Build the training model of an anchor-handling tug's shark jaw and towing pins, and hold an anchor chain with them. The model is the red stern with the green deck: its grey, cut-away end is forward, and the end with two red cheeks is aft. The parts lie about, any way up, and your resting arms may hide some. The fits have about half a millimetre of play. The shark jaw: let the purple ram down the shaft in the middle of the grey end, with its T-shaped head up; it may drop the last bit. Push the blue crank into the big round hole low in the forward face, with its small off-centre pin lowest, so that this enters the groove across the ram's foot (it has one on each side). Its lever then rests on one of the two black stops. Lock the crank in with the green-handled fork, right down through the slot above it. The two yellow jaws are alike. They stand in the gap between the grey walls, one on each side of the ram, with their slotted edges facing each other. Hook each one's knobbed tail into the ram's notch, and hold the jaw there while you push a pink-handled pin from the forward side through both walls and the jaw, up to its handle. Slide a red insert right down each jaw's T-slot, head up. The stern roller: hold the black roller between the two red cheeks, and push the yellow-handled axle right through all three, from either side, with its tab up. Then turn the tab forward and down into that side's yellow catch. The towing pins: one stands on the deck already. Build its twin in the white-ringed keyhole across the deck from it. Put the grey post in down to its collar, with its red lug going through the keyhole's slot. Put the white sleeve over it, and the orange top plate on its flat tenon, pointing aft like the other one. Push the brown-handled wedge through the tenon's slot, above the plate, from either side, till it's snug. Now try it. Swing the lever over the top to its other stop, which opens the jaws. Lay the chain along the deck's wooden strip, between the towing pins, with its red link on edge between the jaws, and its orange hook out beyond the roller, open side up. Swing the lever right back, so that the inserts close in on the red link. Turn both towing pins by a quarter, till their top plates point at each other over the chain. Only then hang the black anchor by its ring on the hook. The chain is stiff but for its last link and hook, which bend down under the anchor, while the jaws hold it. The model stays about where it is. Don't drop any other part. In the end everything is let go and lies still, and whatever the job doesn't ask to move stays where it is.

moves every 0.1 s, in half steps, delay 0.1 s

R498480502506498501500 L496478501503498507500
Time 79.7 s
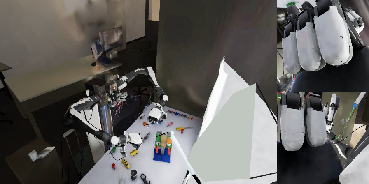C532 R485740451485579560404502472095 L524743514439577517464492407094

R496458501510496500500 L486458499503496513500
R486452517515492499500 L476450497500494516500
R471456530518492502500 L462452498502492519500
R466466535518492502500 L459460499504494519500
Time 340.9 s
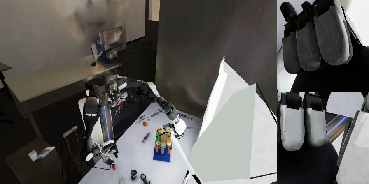C532 R455748427524596489455501411033 L557722464451587494584546472068

R489510494
R493512496503500507500
R495516495502502509500
R499516494501502506500
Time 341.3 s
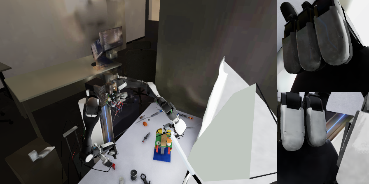C532 R453750426519598491454501411033 L557722464451587494584546472068

R499514496503502507500
R498508498
R500504498
hold
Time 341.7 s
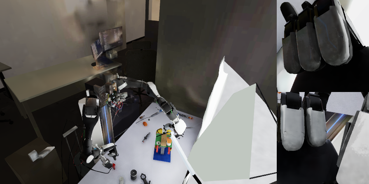C532 R452752426515599492453500412033 L557722464451587494584546472068

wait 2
R500518498498498500500
R500532498
R500536500
R500524502
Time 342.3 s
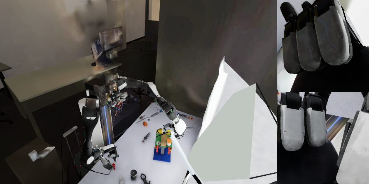C532 R452756425515599491453499412033 L557722464451587494584546472068

R500518502
R500518502
R500518500500498498500
R500518502
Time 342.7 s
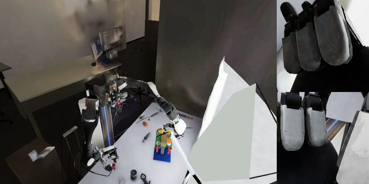C532 R452759425515599492453499412033 L557722464451587494584546472068

R500512500
R500512502
R500514500
R500512500
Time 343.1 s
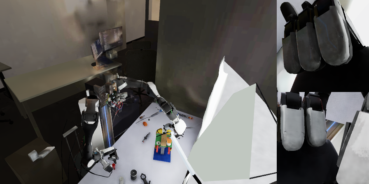C532 R452762425515598492454500411033 L557722464451587494584546472068

R500508500500500500465
R500502500500500500465
R500500500500500500481
R500500500500500500484
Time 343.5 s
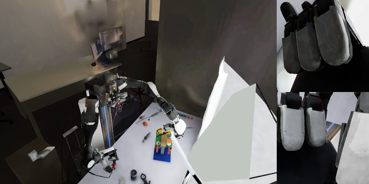C532 R452763425515598492454500411020 L557722464451587494584546472068

R502500500500500500484
R500500500500500500484
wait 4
L502500502503502497525
L502502502506504491525
L503500505511506488519
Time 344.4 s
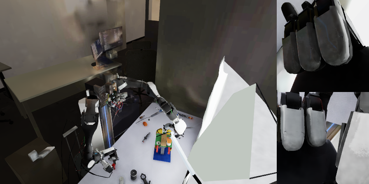C532 R452763425515598492454500411020 L558722465453588494585544472077

L503498505513508487512
L509496514518510482508
L518492522526512477506
L527488535530510476505
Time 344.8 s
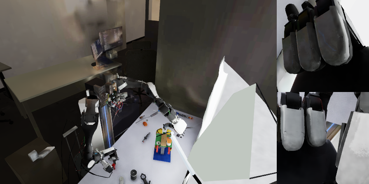C532 R452763425515598492454500411020 L559721466461592503588539472088

L532486542530508476500
L536484549531508478500
L539482554531506480500
L528488541521502488500
